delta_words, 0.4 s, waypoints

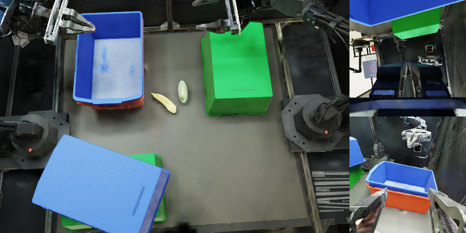R 57 743 547, -96 25 -11, -16 -15 98, 64. L -245 748 507, 91 39 -14, 20 -14 97, 0. Camera 1061, -1 95 31, 100 1 0

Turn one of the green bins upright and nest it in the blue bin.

R right 150 down 8 away 17 tipaway 4 cw 4 tipright 12 close 1 L right 132 up 62 near 19 tipaway 6 cw 3 tipleft 5
